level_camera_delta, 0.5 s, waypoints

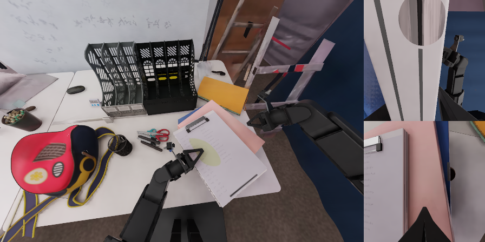R 288 446 248, -49 85 20, 79 34 51, 0. L 76 492 136, 85 -1 53, -1 -100 1, 43. Base. Camera 673, 1 87 50, 100 -1 0

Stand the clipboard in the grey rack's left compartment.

R500500500 L501502501500500501457 B500500500
